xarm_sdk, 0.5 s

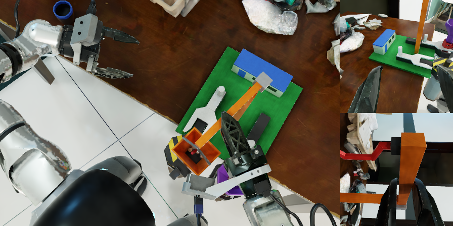R 258 -25 303, 45 89 -2, 1 1 100, 14. L 258 199 188, 51 -84 -18, -85 -52 1, 64. Camera 82 -61 987, 18 16 -97, 66 -75 0
right.set_servo_cartesian([258.4, -24.8, 302.9, 91.0, -0.3, 153.1])
right.set_gripper_position(159)
left.set_servo_cartesian([258.4, 199.2, 187.5, 175.6, -79.8, -54.1])
left.set_gripper_position(709)

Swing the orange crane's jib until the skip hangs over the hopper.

right.set_servo_cartesian([254.2, -47.9, 304.5, 90.6, -0.4, 163.9])
right.set_gripper_position(0)
left.set_servo_cartesian([258.4, 199.3, 187.5, 175.8, -79.8, -54.3])
